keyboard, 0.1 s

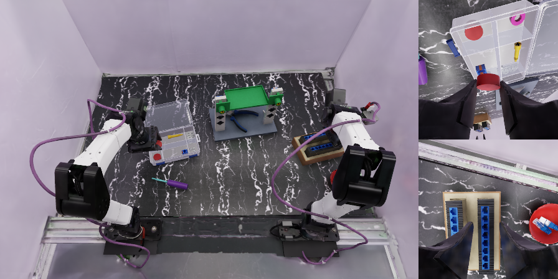R 459 828 486, 64 75 16, 25 -1 -97, 38. L -213 828 476, 2 98 22, -10 -22 97, 30. Camera 939, -2 86 51, 100 2 0

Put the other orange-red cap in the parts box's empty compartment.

R> x1 L> a3 f4 k1 x13
